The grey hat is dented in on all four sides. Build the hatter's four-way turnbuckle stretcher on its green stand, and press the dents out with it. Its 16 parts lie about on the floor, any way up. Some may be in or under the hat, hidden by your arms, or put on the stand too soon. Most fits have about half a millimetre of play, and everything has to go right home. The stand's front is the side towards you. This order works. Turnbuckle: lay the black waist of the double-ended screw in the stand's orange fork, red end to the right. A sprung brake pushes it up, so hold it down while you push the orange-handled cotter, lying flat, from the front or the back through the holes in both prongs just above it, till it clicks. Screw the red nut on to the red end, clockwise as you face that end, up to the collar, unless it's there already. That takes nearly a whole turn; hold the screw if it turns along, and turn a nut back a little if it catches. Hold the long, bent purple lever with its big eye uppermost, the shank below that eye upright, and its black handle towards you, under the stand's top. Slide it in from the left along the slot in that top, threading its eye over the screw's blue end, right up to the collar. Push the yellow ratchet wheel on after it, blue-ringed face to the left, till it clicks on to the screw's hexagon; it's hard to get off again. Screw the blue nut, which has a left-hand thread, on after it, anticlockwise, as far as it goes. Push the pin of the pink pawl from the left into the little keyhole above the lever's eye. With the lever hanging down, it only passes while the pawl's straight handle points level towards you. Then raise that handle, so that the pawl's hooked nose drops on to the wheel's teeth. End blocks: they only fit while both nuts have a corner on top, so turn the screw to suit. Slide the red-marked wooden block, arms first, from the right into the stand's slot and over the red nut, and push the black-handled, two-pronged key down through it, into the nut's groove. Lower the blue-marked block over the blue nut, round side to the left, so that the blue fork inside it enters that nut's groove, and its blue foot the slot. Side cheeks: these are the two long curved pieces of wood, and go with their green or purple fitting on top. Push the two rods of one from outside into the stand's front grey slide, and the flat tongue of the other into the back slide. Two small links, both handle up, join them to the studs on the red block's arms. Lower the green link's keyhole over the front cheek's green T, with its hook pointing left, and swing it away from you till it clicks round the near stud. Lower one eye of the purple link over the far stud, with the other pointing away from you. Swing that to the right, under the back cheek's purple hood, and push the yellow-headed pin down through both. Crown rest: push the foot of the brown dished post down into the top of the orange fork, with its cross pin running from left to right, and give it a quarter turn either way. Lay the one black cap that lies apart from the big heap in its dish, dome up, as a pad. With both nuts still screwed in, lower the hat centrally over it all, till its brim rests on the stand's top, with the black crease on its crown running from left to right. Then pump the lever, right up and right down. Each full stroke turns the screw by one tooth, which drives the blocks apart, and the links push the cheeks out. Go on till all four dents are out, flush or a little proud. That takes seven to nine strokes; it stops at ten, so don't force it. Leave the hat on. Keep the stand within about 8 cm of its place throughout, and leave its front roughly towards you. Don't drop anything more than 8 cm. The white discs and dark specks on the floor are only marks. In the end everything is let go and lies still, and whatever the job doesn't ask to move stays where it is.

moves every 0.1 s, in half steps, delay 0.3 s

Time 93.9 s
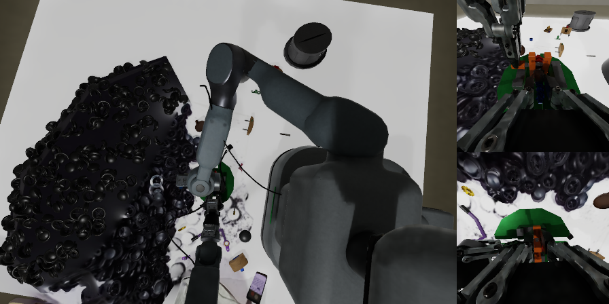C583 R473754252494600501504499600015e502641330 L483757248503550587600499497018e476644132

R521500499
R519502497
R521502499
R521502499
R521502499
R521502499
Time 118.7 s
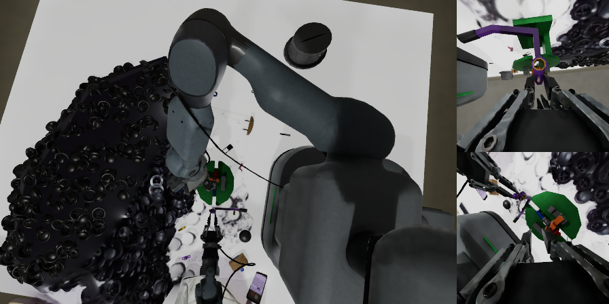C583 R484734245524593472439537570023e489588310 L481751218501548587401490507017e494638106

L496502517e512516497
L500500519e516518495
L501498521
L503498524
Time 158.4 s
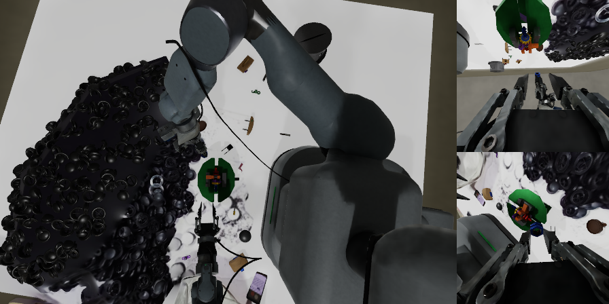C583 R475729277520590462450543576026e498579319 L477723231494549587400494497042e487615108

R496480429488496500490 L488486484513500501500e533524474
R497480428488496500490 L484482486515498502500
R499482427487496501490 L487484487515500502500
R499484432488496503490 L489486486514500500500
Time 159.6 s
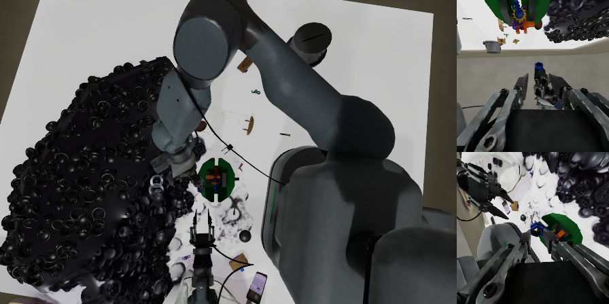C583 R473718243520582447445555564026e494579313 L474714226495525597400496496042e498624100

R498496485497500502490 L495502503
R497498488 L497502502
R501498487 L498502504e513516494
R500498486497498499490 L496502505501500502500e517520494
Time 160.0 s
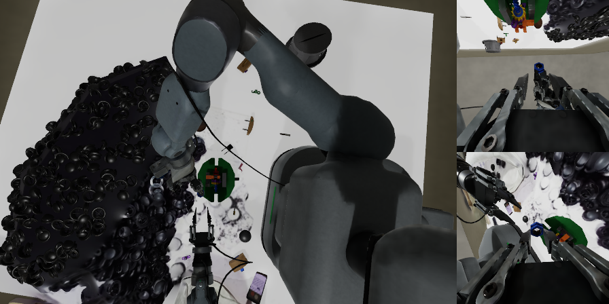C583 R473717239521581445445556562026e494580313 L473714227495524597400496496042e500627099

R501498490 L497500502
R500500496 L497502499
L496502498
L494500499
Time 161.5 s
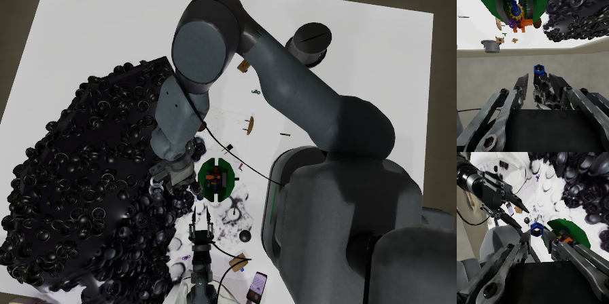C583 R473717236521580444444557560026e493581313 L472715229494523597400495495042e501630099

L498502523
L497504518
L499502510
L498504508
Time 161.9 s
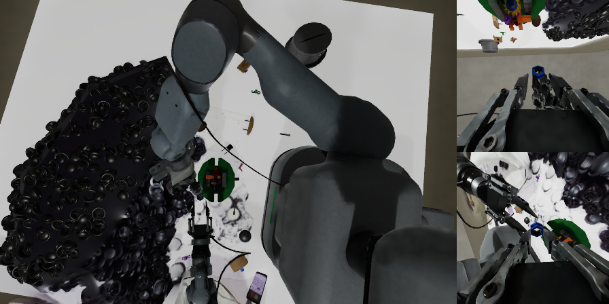C583 R473717236521580444444557560026e493581313 L471715234494523597400495495042e500634101

L499504513e507518500
L501504516e510522501
L500502514
L501502509500500500460
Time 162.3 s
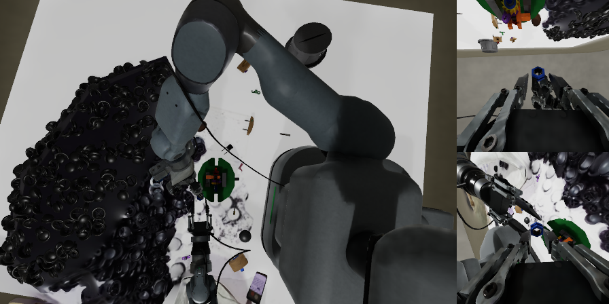C583 R473717236521580444444557560026e493581313 L471716236494523597400495495042e499636102

L499500503500500500460
L500500500500500500470
L500500500500500500475
L500500500500500500475
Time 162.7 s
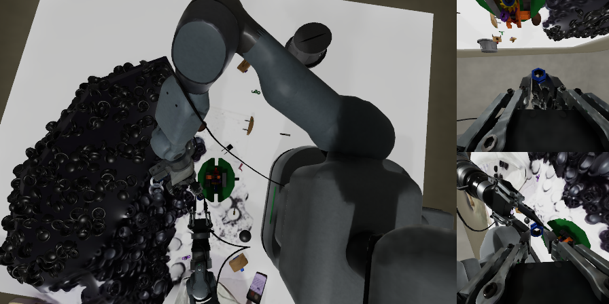C583 R473717236521580444444557560026e493581313 L471716238494523597400495495028e500638102

L500500500500500500475
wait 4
R500500500500500500514
R500500500500500500509
R500500500500500500507
hold
hold
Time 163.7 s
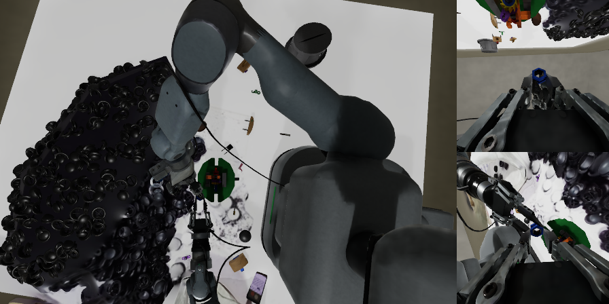C583 R473717236521580444444557560030e493580313 L471716238494523597400495495026e500638102

hold
R496480512
R491462527
R484456534
R484458534
R490476521
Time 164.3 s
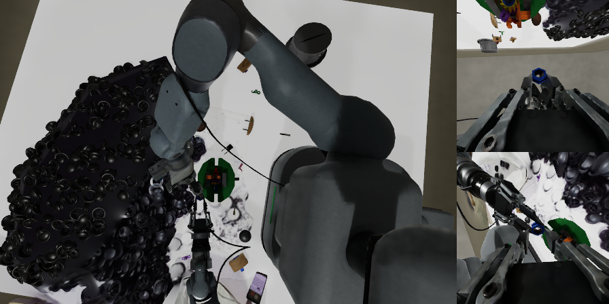C583 R473715237522580444444557560033e494580313 L471716238494523597400495495026e500638102

R494492509
R498500504
R498500504
R498500504
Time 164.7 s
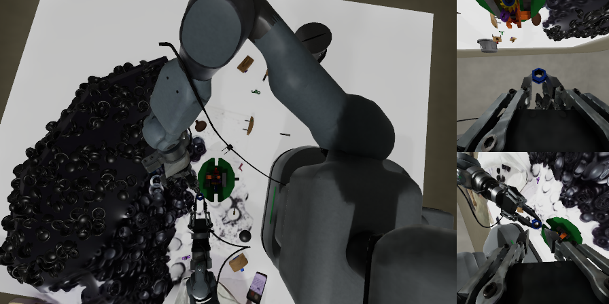C583 R470708242521580444444557560033e498575316 L471716238494523597400495495026e500638102

R498500504
R498500504
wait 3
R515524505499510503500 L508528495486500504490
R529546508498518504500 L517554489474498507490
R549560509498520501500 L527558490468498506490
R551560506497520502500 L532558491468498506490
R551558506497522502500 L530556491469498508490
R552560507497522502500 L532558491468498506490
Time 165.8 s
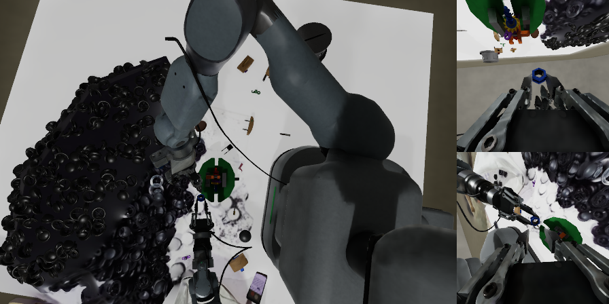C583 R472713244513580442447555565033e499577320 L472725236491536593401490495026e500638101

R551558506497520502500e513558546 L532556494468498506490e496518509
R549560507497520502500e516564547 L533556496469500508490e494524513
R547558503497522502500 L532558494469500508490
R547556503497520502500 L530554495470498505490
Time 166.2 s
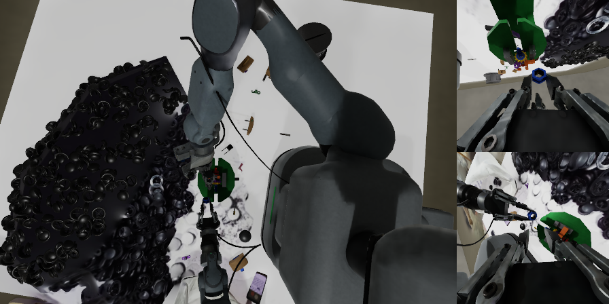C583 R480725246501580439456555571033e501585328 L476739232486558580402483495026e500638102

R534534502497512499500 L526532500482500502490
R528530503499510498500 L525526506487502501490
R519532504499512503500 L519534500483500503490
R529534505498512501500e513544520 L524532504485500502490
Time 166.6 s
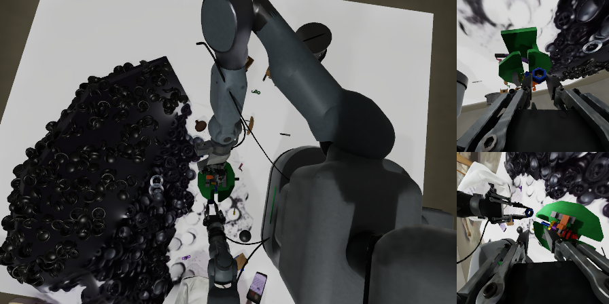C583 R488736247490578438465555576033e503597335 L479750230481573565403477497026e497643106

R523526502498510501500e513536518 L520526502487500501490
R516520499498508501500 L515512512493500500490
R513514499 L511502521
R512514500500504500500 L507500522e483504518
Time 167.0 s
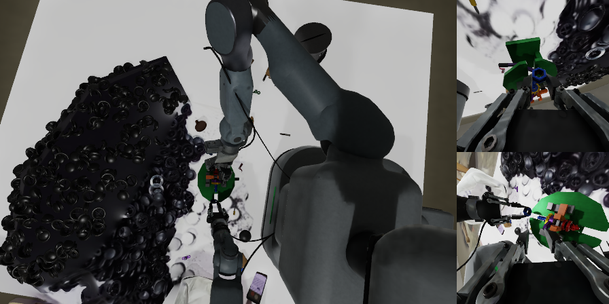C583 R492742249484577439470555578033e505604338 L482757229479580556403474500026e494647110

R508512502500506500500 L505500518e483502518
R510512501 L503502512
R510512501500504500500 L503502512
R510512501500504500500 L504502514
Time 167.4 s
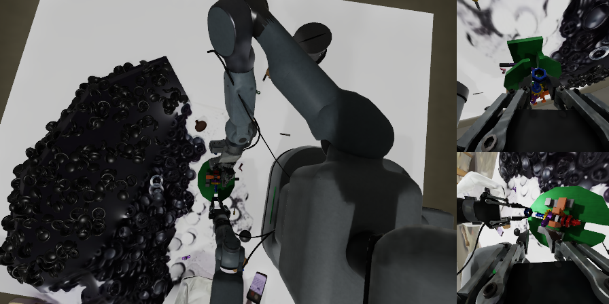C583 R494745249481577439472555579033e506608339 L483758232479581554403475500026e492649114

R507508500 L505502511
R503504501 L503502505
hold
hold
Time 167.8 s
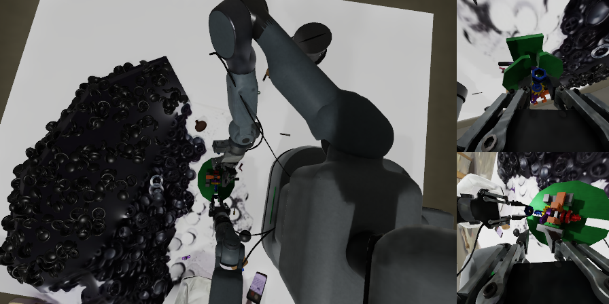C583 R495747249479577439474556579033e506611340 L483758234479581554403475500026e490650116

hold
L504500502
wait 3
L502498506494498499490
L502498511490496499490
L503492519
L505496518
L501500509e488496510
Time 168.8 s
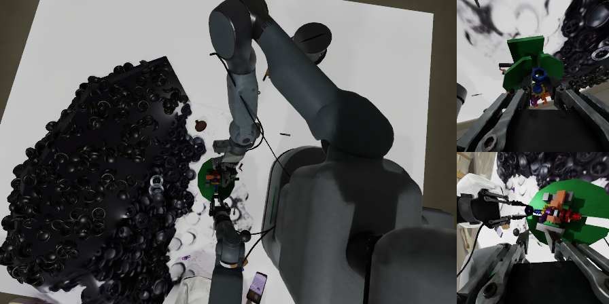C583 R496747249479577439475556579033e506611340 L483759234478583551403475500026e490651117

Le490492506
L496500498
hold
hold
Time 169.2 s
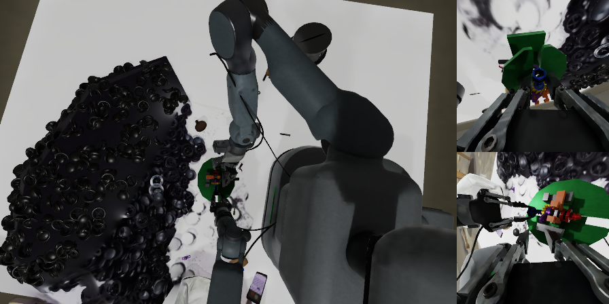C583 R496747249479577439475556579033e506611340 L484758237478583551403475499026e488652120

L498502497
L495502496497500499490
L494502499
L494500506
L496498509e482494516
L496498509e480492520
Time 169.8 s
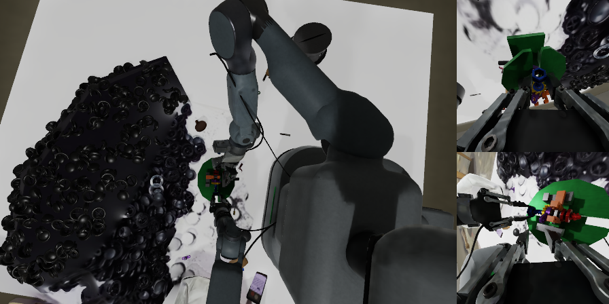C583 R496747249479577439475556579033e506611340 L484758237479584550403475500026e487651121

L498500504
hold
hold
hold
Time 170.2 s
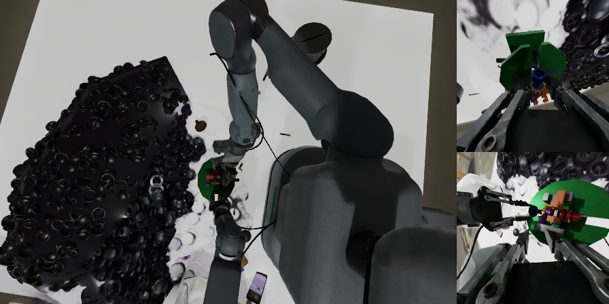C583 R496747249479577439475556579033e506611340 L483758239479584550403476500026e485651123

hold
L499498503496502486490
L502496503492504472490
L496494505496502467490
L496496505500500467490
L496498505500500467490e474468519
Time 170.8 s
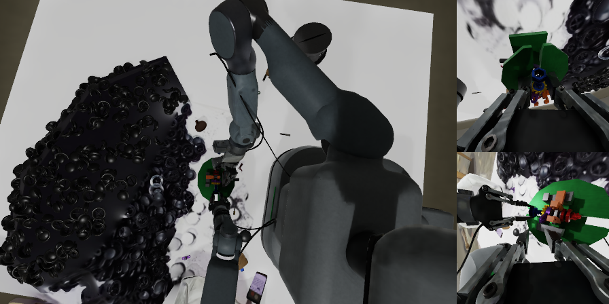C583 R496747249479577439475556579033e506611340 L484758239485587548401483501026e483649124

L495498503500500467490e471470525
L496500500499500465490
L496502500499500465490
L496502500497500466490
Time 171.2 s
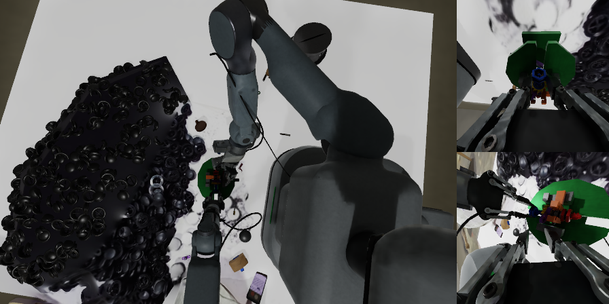C583 R496747249479577439475556579033e506611340 L485758239508588547400509502026e478643127

L496502500497498466490
L494500502499498465490
L496500500499498465490
L496502500500498467490
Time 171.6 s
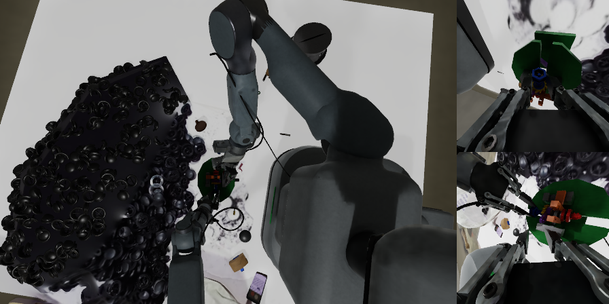C583 R496747249479577439475556579033e506611340 L485758239531583546406534502026e474641132

L496504500499500465490
L496506500499500465490e485520559
L496506500499498465490
L496504500499498465490
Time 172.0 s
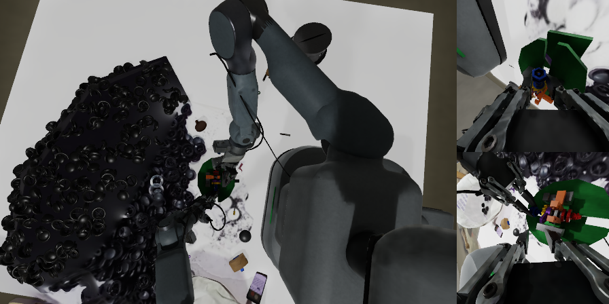C583 R496747249479577439475556579033e506611340 L485757240551572546418557502026e472644140

L496504500499498465490
L496506500499498465490
L496506500498498463490
L494506499497498481490
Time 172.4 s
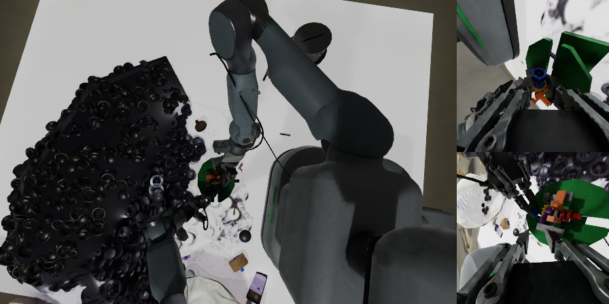C583 R496747249479577439475556579033e506611340 L486757240569556546436577502026e470650152

L494508499
hold
hold
hold
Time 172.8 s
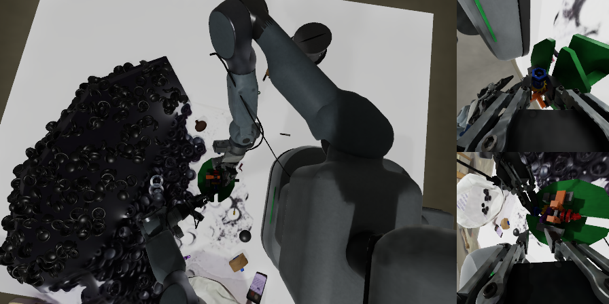C583 R496747249479577439475556579033e506611340 L486757240578543546451587502026e472658165

hold
L500498500500500500516
L500500500500500500516
L500498500502500499513
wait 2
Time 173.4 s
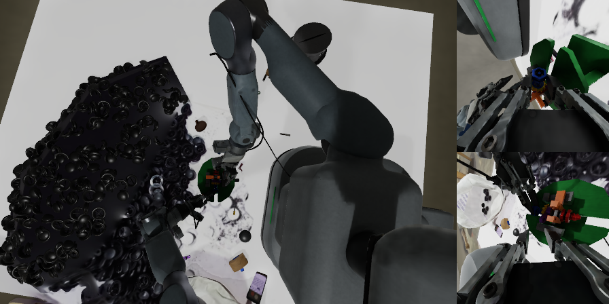C583 R496747249479577439475556579033e506611340 L485757240578543546451587501032e472658164

hold
hold
L495496496505492511500
L486490490509484522500
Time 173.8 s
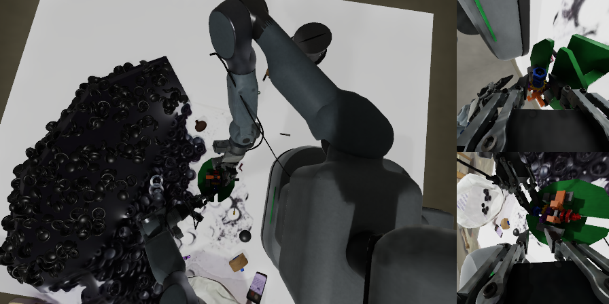C583 R496747249479577439475556579033e506611340 L485757240578543546451587501040e472657162

L493480485511488529500
L505478497509494532500
L515478505510496534500
L517482504509496537500
L519484504509496537500
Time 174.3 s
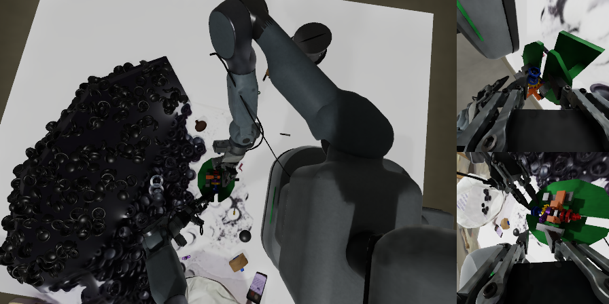C583 R496747249479577439475556579033e506611340 L481757237563554555436576499040e472651147

L520484506510498534500
L519488504510498534500
L517490504511498536500
L520490502511498536500
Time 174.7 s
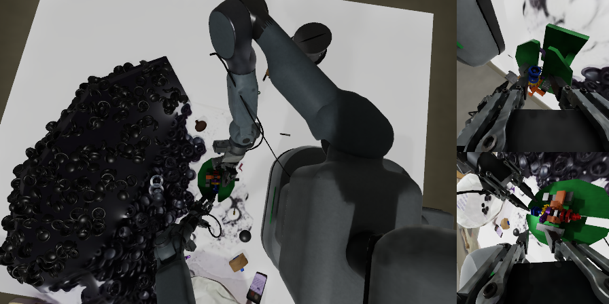C583 R496747249479577439475556579033e506611340 L481756237544566561417555499040e476644131

L523494499510498534500
L523494499510500534500
L522496501511500536500
L520496502511500536500
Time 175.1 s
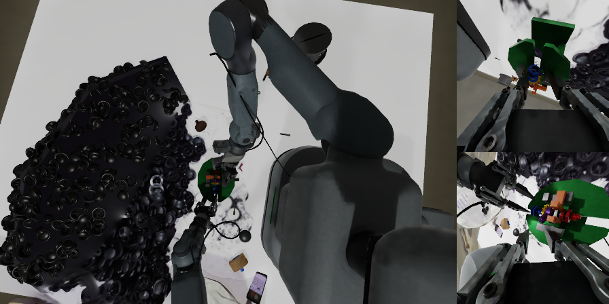C583 R496747249479577439475556579033e506611340 L481755237522571567405530499040e482642121

L523498499510500534500
L519498500510500534500
L518500498510500534500
L518502498508502535500e526524488
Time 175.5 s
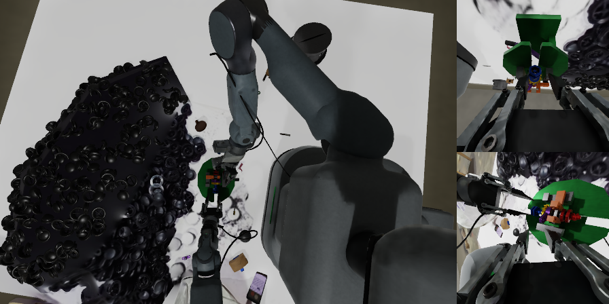C583 R496747249479577439475556579033e506611340 L482755237501570572400502500040e487643115

L517504497508502535500e520526494
L513502499510502534500
L513504499508504535500
L510508496506504536500
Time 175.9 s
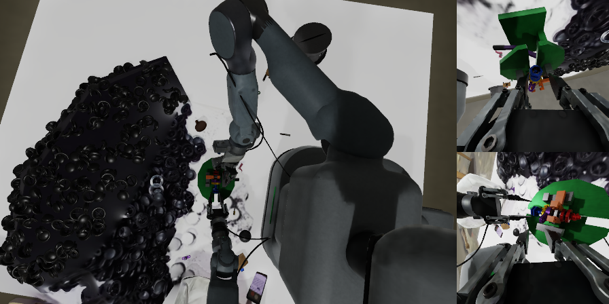C583 R496747249479577439475556579033e506611340 L483754237482562576404474499040e492647112

L510510494506504536500e442508565
L510512494505506535500e410500604
L509512492504510536500
L504512491503508538500
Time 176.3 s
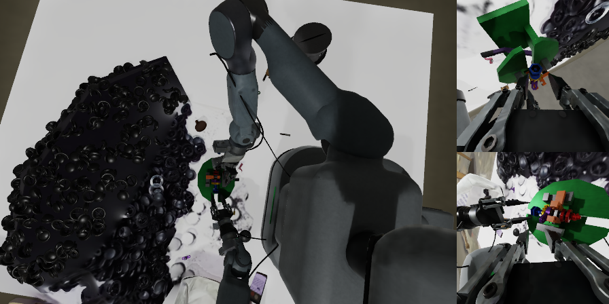C583 R496747249479577439475556579033e506611340 L484754238468549581414448497040e491652116

L506512494503508538500e464530603
L504512500503510538500e478536597
L501514502503510538500
L501512497501506523500
